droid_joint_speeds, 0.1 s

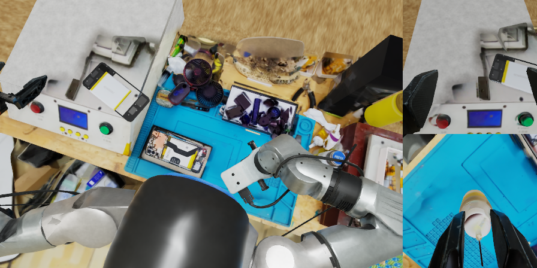R joints -77 -67 79 -45 15 28 67, 150 -82 85, -21 16 -96, 65 76 -1, 21. L joints 58 66 106 -14 -65 70 -47, 163 385 268, 85 0 -53, 0 -100 0, 82. Camera 88 7 702, 18 6 -98, 34 -94 0

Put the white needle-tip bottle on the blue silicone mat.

[0.00, 0.00, 0.00, 0.02, 0.02, -0.02, 0.03, 0.85, 0.00, 0.00, 0.00, 0.00, 0.00, 0.00, 0.00, 0.00]
